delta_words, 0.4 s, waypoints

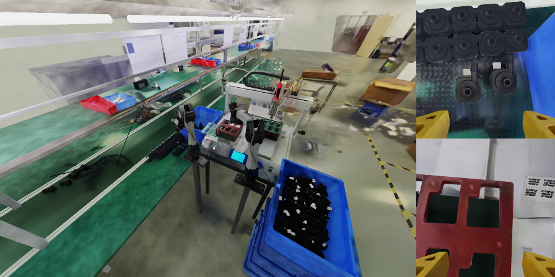R 251 687 1037, 29 73 61, 91 -1 -41, 53. L -289 864 1158, -29 90 33, 60 -10 79, 53. Camera 1052, 0 64 77, 100 0 0

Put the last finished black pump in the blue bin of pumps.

R left 40 up 1 away 59 tipaway 6 cw 1 tipright 3 close 1 L left 7 down 40 near 18 tipnear 2 tipright 1 close 1
